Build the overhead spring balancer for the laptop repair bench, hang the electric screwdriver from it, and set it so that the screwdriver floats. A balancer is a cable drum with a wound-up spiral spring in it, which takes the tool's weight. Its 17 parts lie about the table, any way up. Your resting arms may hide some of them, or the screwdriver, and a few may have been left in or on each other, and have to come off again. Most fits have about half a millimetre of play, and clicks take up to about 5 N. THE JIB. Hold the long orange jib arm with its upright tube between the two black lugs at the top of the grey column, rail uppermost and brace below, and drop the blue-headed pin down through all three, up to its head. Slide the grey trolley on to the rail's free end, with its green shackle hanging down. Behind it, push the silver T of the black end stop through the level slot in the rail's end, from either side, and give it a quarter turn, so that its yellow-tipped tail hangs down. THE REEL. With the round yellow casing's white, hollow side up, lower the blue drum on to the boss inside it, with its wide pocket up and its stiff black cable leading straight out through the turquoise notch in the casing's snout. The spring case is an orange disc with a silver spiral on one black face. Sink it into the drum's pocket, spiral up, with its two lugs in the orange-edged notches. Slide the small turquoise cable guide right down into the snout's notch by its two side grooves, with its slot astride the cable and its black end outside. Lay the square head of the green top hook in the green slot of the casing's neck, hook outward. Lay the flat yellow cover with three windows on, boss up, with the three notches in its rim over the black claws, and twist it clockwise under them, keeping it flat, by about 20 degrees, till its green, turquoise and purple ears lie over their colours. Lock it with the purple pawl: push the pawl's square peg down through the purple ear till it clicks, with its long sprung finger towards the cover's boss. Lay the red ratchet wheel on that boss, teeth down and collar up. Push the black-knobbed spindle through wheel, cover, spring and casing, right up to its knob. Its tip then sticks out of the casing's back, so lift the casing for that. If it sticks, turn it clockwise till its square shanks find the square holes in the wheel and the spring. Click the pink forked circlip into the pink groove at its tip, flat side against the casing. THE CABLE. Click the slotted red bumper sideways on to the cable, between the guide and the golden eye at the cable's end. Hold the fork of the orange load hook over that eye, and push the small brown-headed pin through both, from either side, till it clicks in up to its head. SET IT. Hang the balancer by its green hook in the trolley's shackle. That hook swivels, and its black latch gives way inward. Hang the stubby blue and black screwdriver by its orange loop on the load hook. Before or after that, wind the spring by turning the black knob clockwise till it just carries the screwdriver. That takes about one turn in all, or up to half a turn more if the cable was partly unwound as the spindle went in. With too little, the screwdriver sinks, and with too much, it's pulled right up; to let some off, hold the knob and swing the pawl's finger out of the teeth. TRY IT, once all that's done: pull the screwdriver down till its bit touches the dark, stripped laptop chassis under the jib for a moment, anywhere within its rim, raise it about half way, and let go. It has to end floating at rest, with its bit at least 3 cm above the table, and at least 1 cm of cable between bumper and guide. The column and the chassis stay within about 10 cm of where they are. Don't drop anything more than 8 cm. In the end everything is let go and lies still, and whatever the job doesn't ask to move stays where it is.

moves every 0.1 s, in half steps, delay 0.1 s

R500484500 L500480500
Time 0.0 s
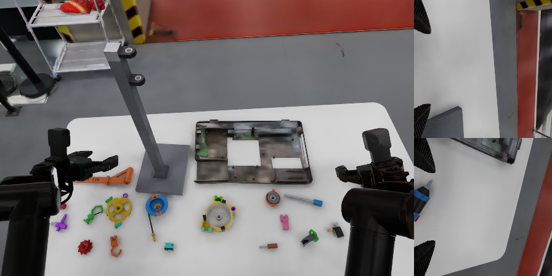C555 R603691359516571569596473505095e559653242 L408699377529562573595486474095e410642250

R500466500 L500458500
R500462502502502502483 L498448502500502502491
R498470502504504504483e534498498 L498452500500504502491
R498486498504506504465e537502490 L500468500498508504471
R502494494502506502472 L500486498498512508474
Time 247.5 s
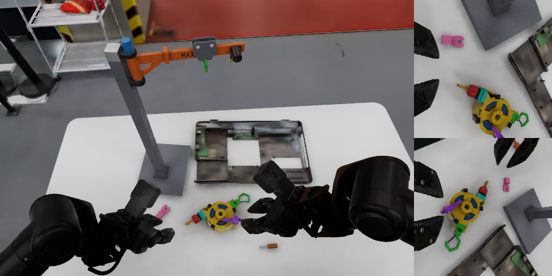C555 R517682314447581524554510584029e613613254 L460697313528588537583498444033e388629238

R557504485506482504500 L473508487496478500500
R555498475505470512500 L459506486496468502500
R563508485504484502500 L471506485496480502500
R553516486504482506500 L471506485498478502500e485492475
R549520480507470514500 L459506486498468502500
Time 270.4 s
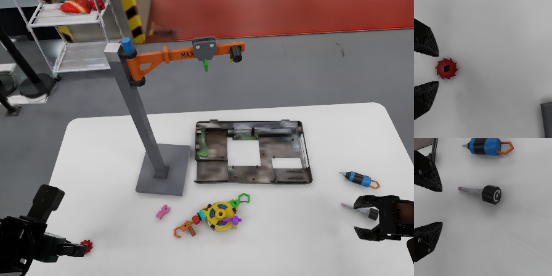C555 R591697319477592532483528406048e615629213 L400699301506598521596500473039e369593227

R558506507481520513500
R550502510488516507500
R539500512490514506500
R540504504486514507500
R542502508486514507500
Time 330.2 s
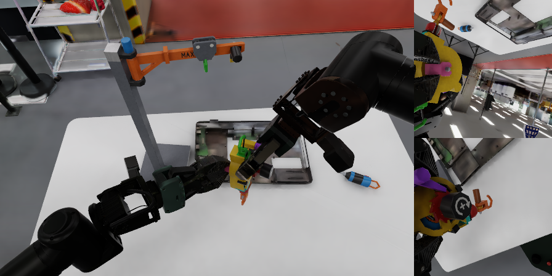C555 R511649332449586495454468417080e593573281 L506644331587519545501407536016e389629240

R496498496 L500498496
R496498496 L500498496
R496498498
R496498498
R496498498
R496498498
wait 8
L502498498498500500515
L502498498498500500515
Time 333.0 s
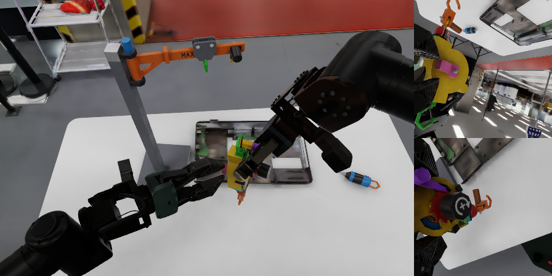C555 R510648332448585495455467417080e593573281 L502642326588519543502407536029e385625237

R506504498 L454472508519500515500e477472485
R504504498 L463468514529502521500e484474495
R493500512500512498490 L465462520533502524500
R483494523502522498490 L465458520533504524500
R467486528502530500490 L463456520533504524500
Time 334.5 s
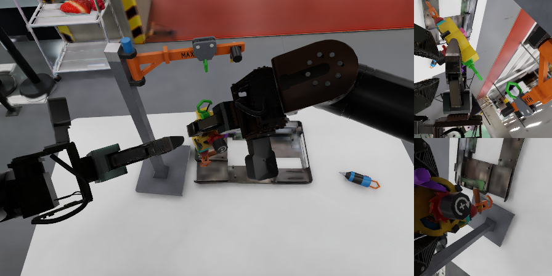C555 R492641355459583539410471467080e586577285 L480617332580531551554425462029e373603236

R459488530506534508490 L483456531533502522500
R465480528504526508490 L485456529533502522500
R473468531504518508490 L487456527533504522500
R488452535504510504490 L487454527533504522500
R499448530 L487456527531504519500
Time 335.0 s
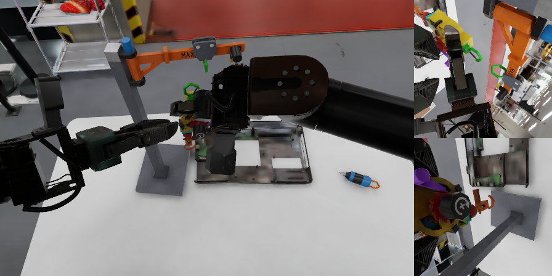C555 R485635364465579551407466488080e581579287 L478610338576533556564451441029e374601240

R501458522 L489468522521502513500
R503468512 L487468521521500513500
R504474504 L485464525529502519500
R504478504 L489460522529504517500e505502512
R500488504 L491464518523504513500e506502510
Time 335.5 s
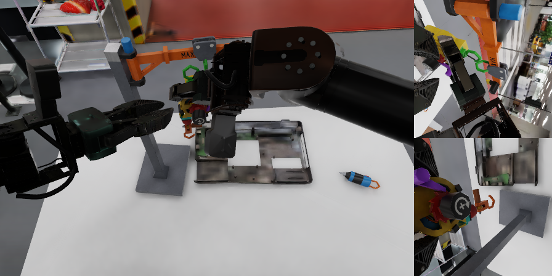C555 R486627367465578552407466489080e579575287 L476603342573532560568476430029e375600243

L491472516518502511500
L491476514516500509500
L493478512514500509500
L491480512514502509500
L491478514514502507500
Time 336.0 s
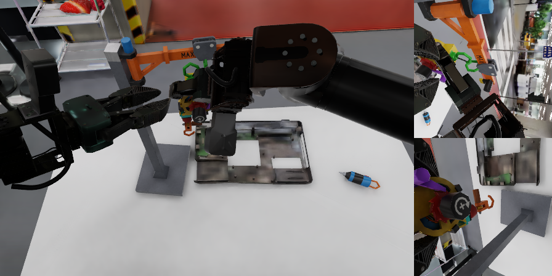C555 R486627368465578552407466489080e578575287 L475599345572531563567493426029e376600245

L491482512512500507500
L496486508506500502500
L496490504
L494492506
L494492506
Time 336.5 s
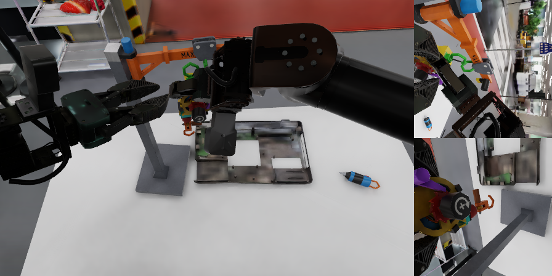C555 R486626368465578552407466489080e578575287 L475597346572530563566499425029e376600245

L494492506
L494494504
L496494502
L498498502
hold
hold
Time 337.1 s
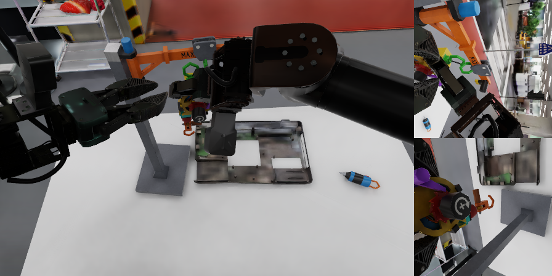C555 R486626368465578552407466489080e579575287 L474596346571529564567499426029e376599245

R504500502
R508498502
R514496503
R516496505
R516500505
R516500503
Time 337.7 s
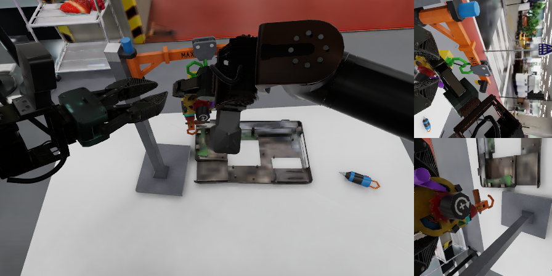C555 R488626368465578552407466488080e580574287 L474596346571529564567499426029e376599245

R520504503
R516506503
R514510503
R516514501
R516516501
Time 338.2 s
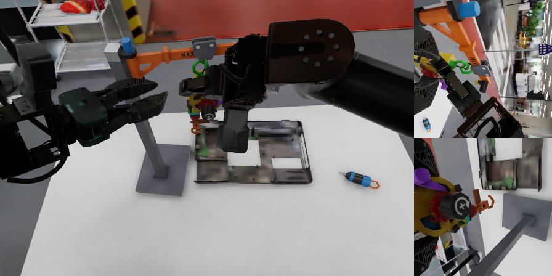C555 R491626369465578552407466489080e582575286 L474596346571529564567499426029e376599245

R514518501
R508514500
R506514500
R506516500
R506518500
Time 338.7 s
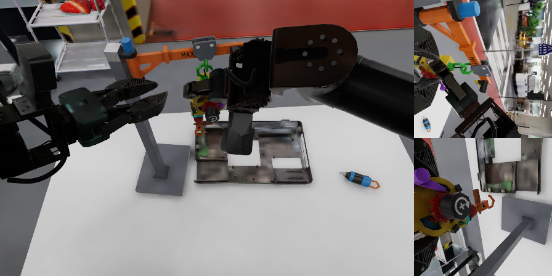C555 R493629369465578552407466488080e583576286 L474596346571529564567499426029e376599245

R504518500
R502512500
R502508498
R502504498
R502504500
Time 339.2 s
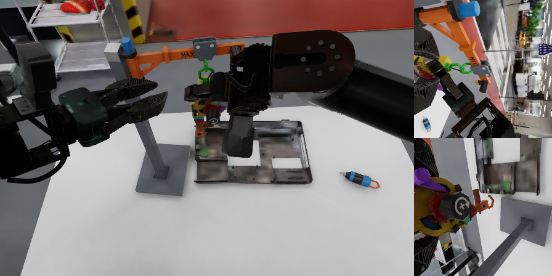C555 R493631369465578552407466488080e584576286 L474596346571529564567499426029e376600245

R502504500
R502504500
R502504500
R502504500
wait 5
L496528496502492500500
L492556494502486500500
L495580486500486500507
L493580486500484498507
L495580484498486500505
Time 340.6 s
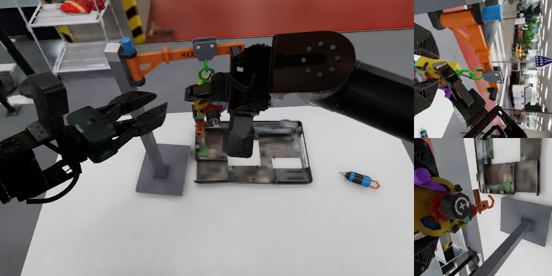C555 R493631369465578552407466489080e584576285 L472605346564526572574501433032e374601239

L499582484498486500506
L501582488500484498505
L503582486498486498500
R502502500500506498490 L513580489498488498506
R502502500500512498490 L520576495500486498505
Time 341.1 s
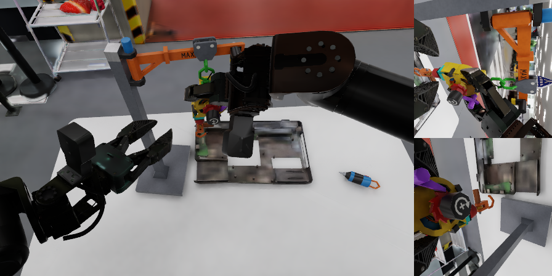C555 R494631369466578553406466489080e584577285 L471624345553524581584501445039e374606233

R498502496500512500490 L524574495500488498500
R496502494500516502490 L526572497500488498506
R496502494498520502490 L524568499500486498505
R496502494498518500490 L524560497498488498500
R494500494498512500490 L518546499498492498500
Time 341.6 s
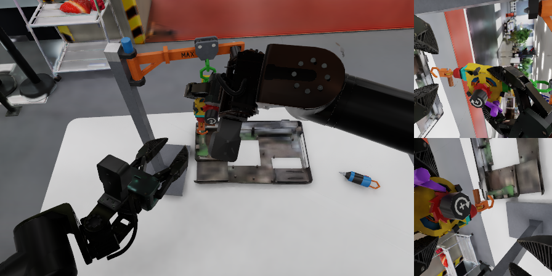C555 R495631370475577558406466504080e583578286 L475640345542522588590501457046e381622233

R494500494498510500490 L514538499500494498500e526540493
R494500496500512500490 L512534499500494498500e524534493
R494500496500510502490 L510530498
R494500496500508500490 L508522500500496500500
R496500496500508500490 L506518500
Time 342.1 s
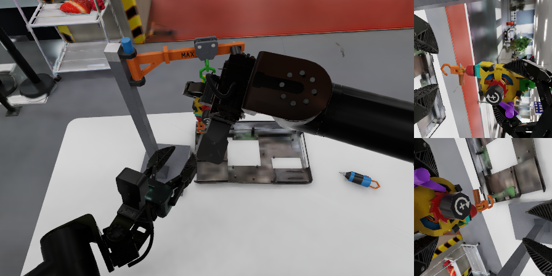C555 R495631370482578560407466515080e581579286 L478648346537521591593500462047e386630233

R494500496500506500490 L508518498498498500500
R494500496498504500490 L506516498
R496500496500516500490 L506512498
R500500496500530502490 L502506498
R494500494500532500490
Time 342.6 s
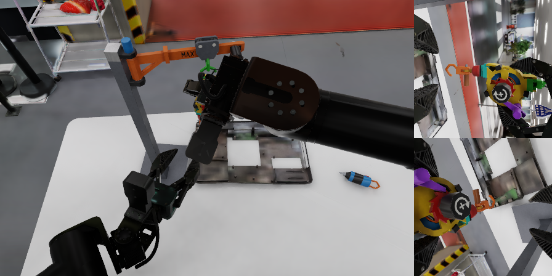C555 R497631370490578562410466527080e578580287 L479651346535521591593500464047e388632233

R494500494500532500490
R494500496500532500490
R494500496500532500490
R492500496500526502490
R492500496500522502490
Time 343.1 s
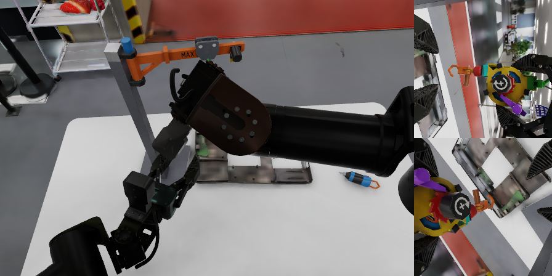C555 R497631369509577563422466553080e568582290 L479651346535521591593500464047e388632233

R496500498500512500516e476488503
R494500498500502500516e490486502
R498498498498500498514
R496492500500500500508
R496492500
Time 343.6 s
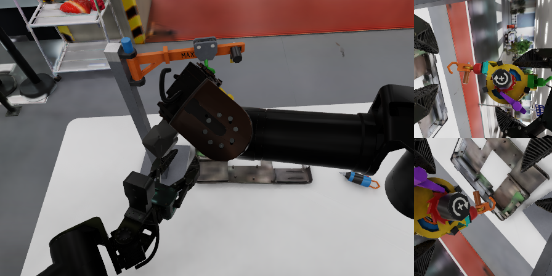C555 R497631369514578561426466559094e563581291 L479651345536521591593500464047e388632233

R496494500
R496496500
hold
hold
hold
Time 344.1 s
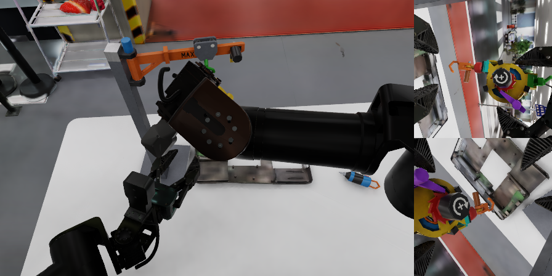C555 R497631369514578562426466559096e563580291 L479651345536521591593500464047e388632233

hold
hold
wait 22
R500492494
R499484488
R495474482
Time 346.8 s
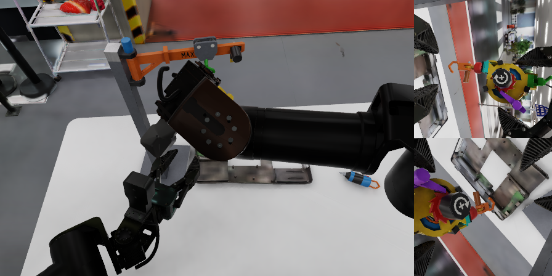C555 R497630368514578561427466559096e563580291 L479651345536521591593500464047e388632233

R497472480500498500500
R497470478502488500500
R499468478502480500500e540466492
R499468476500470500500e557462487
R501462474502464500500
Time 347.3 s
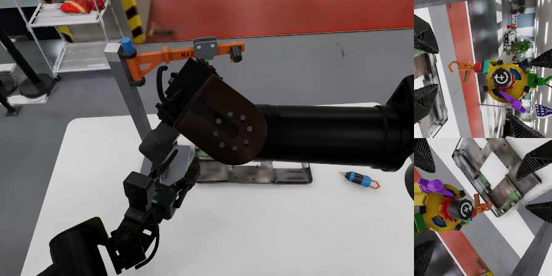C555 R495623362507578562421466551096e569575289 L479651345536521591593500464047e388632233

R504466466502464500500
R502470458500462500500
R504474458500464500494
R512476465500468502494
R525488473498474500475
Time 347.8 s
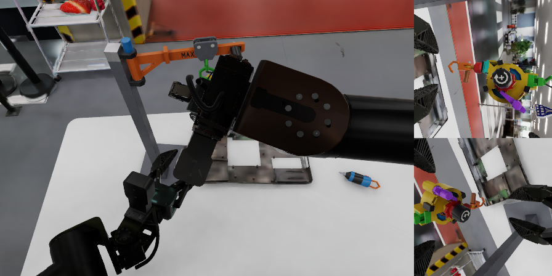C555 R494616352485578561408467521094e585571284 L479651345536521591593500464047e388632233

R541494484498482500477
R551498486498482500465
R557500487496482500475
R569502487496480500482
R573502487496478500491
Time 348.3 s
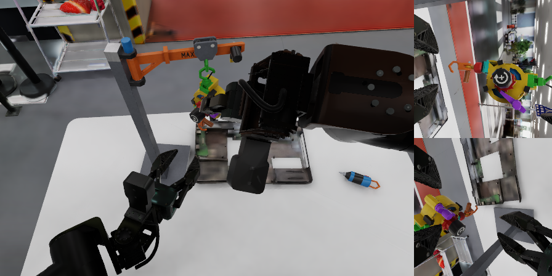C555 R504616346474580554405468502055e599570276 L479651345536521591593500464047e388632233

R570500491498482500500
R566506495498480500500
R570516497498478500500
R576520502498480500500
R572532501498480498500
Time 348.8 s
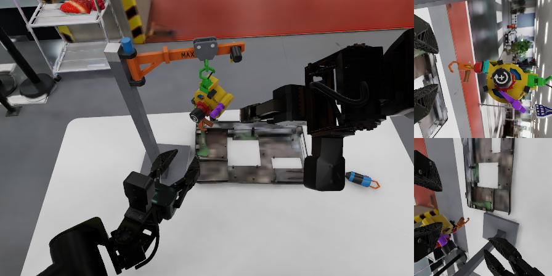C555 R521618343463581545407468482049e610571267 L479651345536521591593500464047e388632233

R570540505498480498500
R570544507496478498500
R548528506498488498500
R546526506500490498500
R552536502500480500500
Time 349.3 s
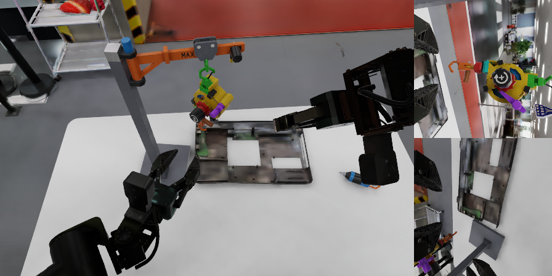C555 R535626344457582537411469466049e614573263 L479651345536521591593500464047e388632233

R570544507498480498500
R548530504498490498500
R544528504500490498500
R554536503500482498500
R570544505500484496500
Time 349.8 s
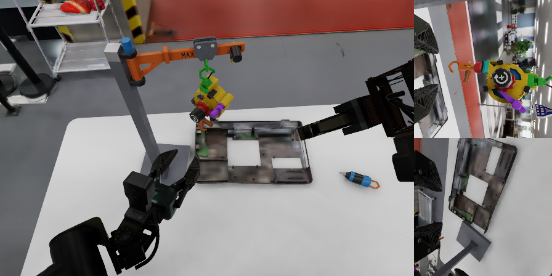C555 R547634345452583529418469452049e615576262 L479651345536521591593500464047e388632233

R544528502500490496500
R544530500500490496500
R554536501502484496500
R568548499502484494500e513498483
R544534498500490496500e509496488
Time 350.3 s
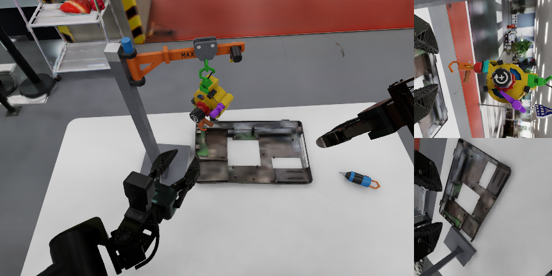C555 R560642346450583524425472440049e617578260 L479651345536521591593500464047e388632233

R548530498500490494500
R554534505504486494500
R568548501502488492500
R546534496500492494500
R542538498500492494500
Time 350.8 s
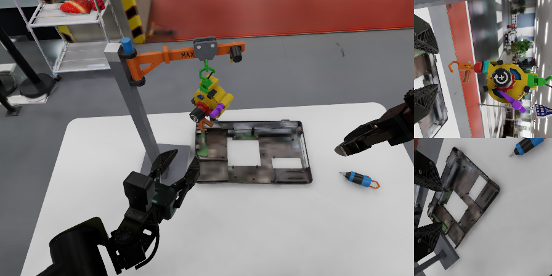C555 R573651347451585521431477431049e619578258 L479651345536521591593500464047e388632233

R546548502502488494500
R558562499502488492500
R538544496500492494500
R536544496500494494500
R540552500502490492500
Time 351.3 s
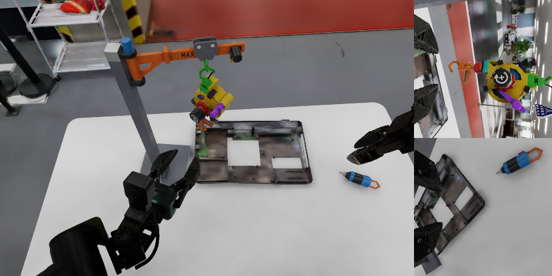C555 R582660348454587519437483424049e619581257 L479651345536521591593500464047e388632233

R550568496500488490500
R532548496500492494500
R532546496500494492500
R540554500502490490500
R548566496502488490500
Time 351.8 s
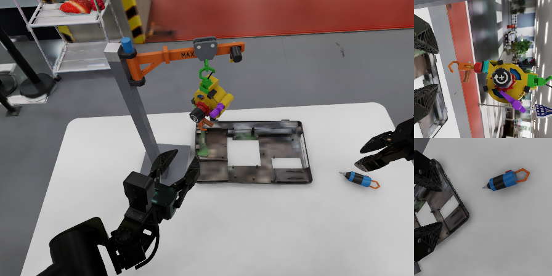C555 R592672349458589518443490419049e618585258 L479651345536521591593500464047e388632233

R532548494500492492500
R534548494500494492500
R536550502502490492500
R542558494500492490500
R532548494498494492500
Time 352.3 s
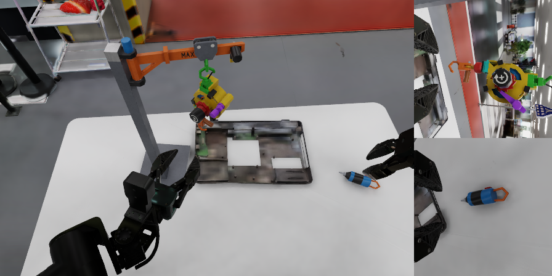C555 R601684350463591518449497414049e617590260 L479651345536521591593500464047e388632233

R518528495498496494500
R516524497500496496500
R516524499500496496500
R520526495498498494500
R512520495500496496500
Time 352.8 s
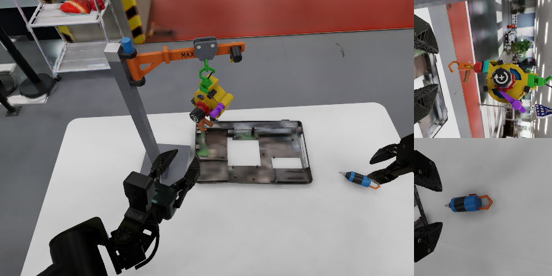C555 R606690350466593517452499412049e615593262 L479651345536521591593500464047e388632233

R512518497
R514518495498498496500
R512518495
R508516496500496498500
R508516494
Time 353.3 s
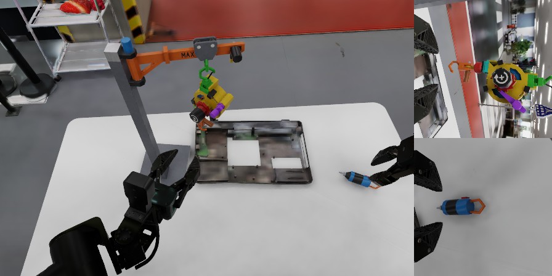C555 R609693351468593518455501411049e613595263 L479651345536521591593500464047e388632233

R506510494
R504506496
R502504496
R502504494
R502504494
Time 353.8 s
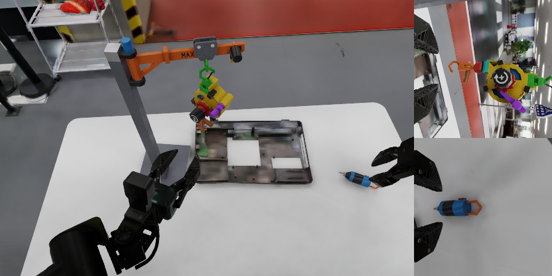C555 R609695350468593518455502411049e613596263 L479651345536521591593500464047e388632233

R502504494
R500504496
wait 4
R496514502
R492526504500498498500
R488536507500496498500
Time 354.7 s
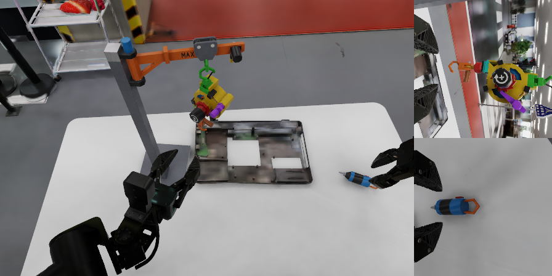C555 R609697350469593517456501410049e612597264 L479651345536521591593500464047e388632233

R488534507500496500500
R490532506
R492518504500498500500
R492514506
R496514506
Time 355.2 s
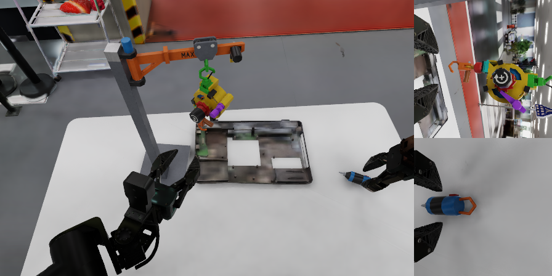C555 R607704351469594516458501409049e607602267 L479651345536521591593500464047e388632233

R494516504
R492512506500498502500
R494508506
R494510506
R494510504
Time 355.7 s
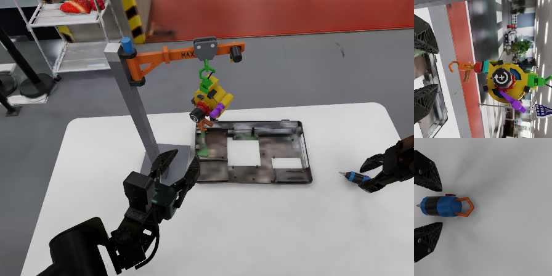C555 R606707352468594515459501409049e604605269 L479651345536521591593500464047e388632233

R494506504502500500460
R496500504502500500460
R500498502500500500461
R502498502500500500469
R500498504500500500469
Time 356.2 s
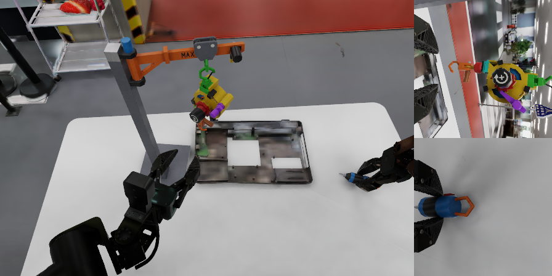C555 R605708352468594515460501409032e603606270 L479651345536521591593500464047e388632233

R498498504500500500469
R498498504
hold
hold
hold
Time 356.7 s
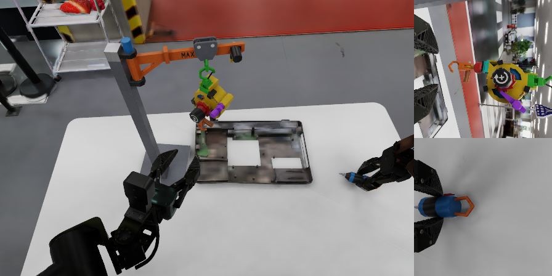C555 R605708352469594515460501409032e603605270 L479651345536521591593500464047e388632233

hold
R500478502
R500458500
R504438502
R504430502502502500490
R496442504502510506490
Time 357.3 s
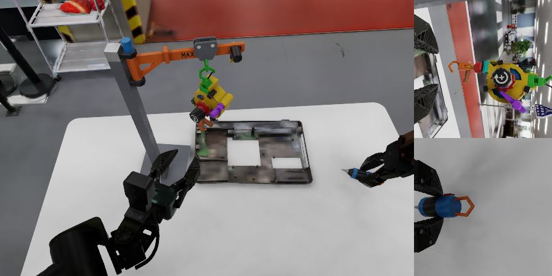C555 R605700352468594515459501409032e608600267 L479651345536521591593500464047e388632233

R488458503500518510490
R480478503495526514490
R472486505495530518490
R470492503495532520490
R472496499493532520490
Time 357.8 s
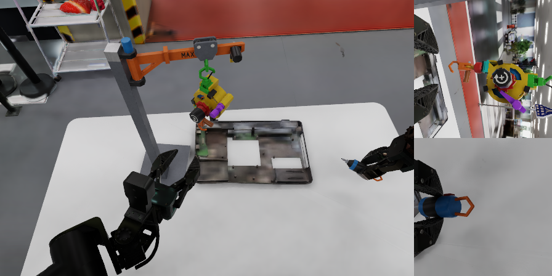C555 R600692353462590520441493419032e612595264 L479651345536521591593500464047e388632233

R474498499491532520490
R472496501491532520490
R470496501491532520490
R470496499489530520490
R472496499489530522490
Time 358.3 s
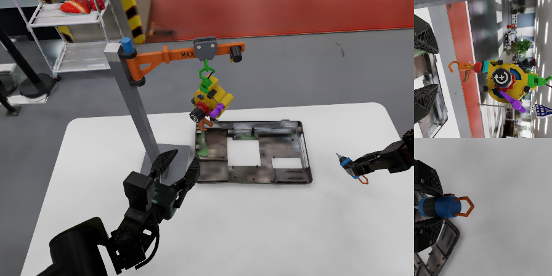C555 R593691353453584526423475441032e613596264 L479651345536521591593500464047e388632233

R472496501489530522490
R472498501487528521490
R470498501485528521490
R468496502485528521490
R470496503485528521490
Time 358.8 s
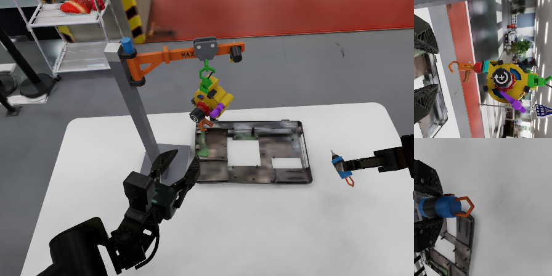C555 R586689354444578530418454467032e611598264 L479651345536521591593500464047e388632233

R470496501483528521490
R470496501483528523490
R468496502483526523490
R470498501481526521490
R468498500483524521490
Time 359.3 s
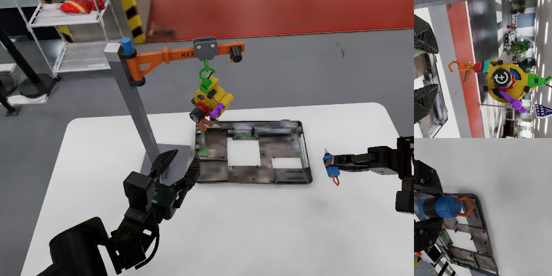C555 R578688354438571533424435497032e609600266 L479651345536521591593500464047e388632233

R474498501485518519490
R480502499487514513490e490504508
R488500501494508508490e498498502
R492498500494506506490
R488498501492510508490
